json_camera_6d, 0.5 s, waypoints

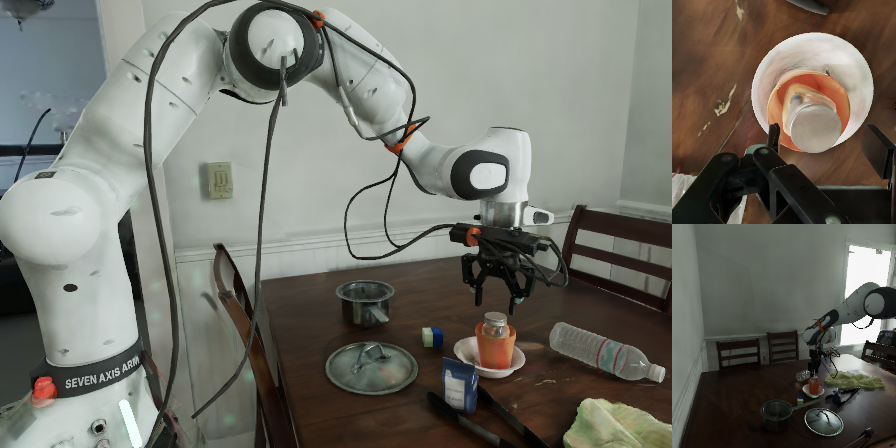R 318 165 798, 2 98 20, -76 -12 64, 64. Camera 482, -4 -98 -21
{"arm": {"position": [0.318, 0.165, 0.798], "rotation": [-0.651, 0.165, -0.741, -0.759, -0.122, 0.639], "gripper": 0.064}}

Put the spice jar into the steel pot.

{"arm": {"position": [0.323, 0.195, 0.805], "rotation": [-0.647, 0.189, -0.739, -0.762, -0.111, 0.638], "gripper": 0.064}}
